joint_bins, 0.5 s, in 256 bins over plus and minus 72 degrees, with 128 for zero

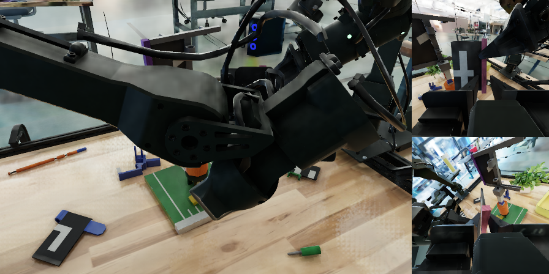R joints 29 79 66 -33 45 65, -62 -88 270, 38 77 -52, 68 -61 -41, 12. L joints -28 126 105 -27 -72 -51, -93 -65 237, 74 -63 -25, -63 -77 8, 20. Camera -391 168 452, 75 -37 -55, -45 -89 0

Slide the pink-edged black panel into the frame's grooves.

114 119 123 127 109 110 0 124 117 108 149 130 127 66
